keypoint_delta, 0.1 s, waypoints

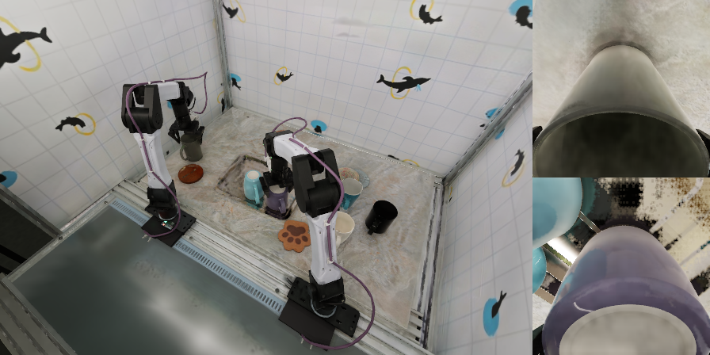R 43 709 567, 0 100 -1, 96 0 27, 83. L -342 687 838, 0 100 -2, 100 0 -7, 95. Camera 783, 0 74 67, 100 0 0

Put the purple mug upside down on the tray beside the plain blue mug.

R499502500514500505486500497 L500498500505500504495500504
